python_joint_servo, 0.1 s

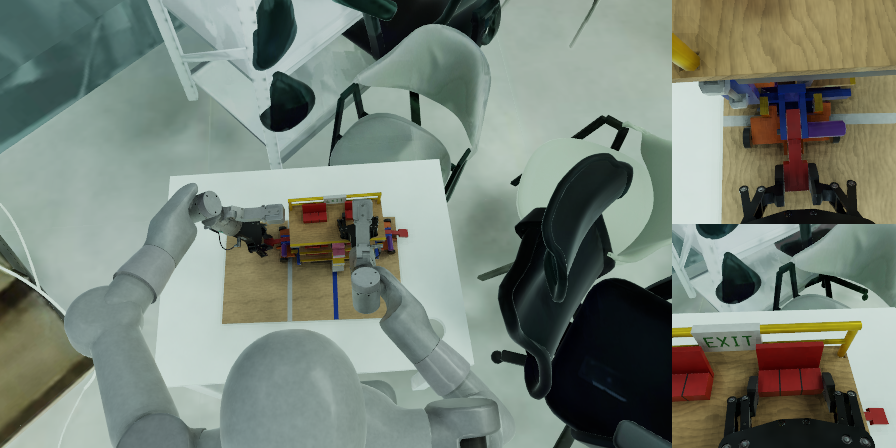R joints 11 20 -36 -110 46 36 -53, 517 -119 156, 87 -2 -49, -1 -100 3, 59. L joints -72 26 100 -48 -36 6 -59, 516 119 45, -1 -49 -87, -100 0 1, 22. Camera 18 -35 1278, 40 -2 -92, -7 -100 -1
right.servo_j([0.193, 0.351, -0.629, -1.913, 0.810, 0.636, -0.917])
right.gripper.move(0.059)
left.servo_j([-1.261, 0.449, 1.742, -0.836, -0.624, 0.104, -1.024])
left.gripper.move(0.022)

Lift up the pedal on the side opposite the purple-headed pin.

right.servo_j([0.192, 0.351, -0.628, -1.912, 0.809, 0.633, -0.919])
right.gripper.move(0.018)
left.servo_j([-1.304, 0.465, 1.741, -0.904, -0.617, 0.172, -1.022])
left.gripper.move(0.015)
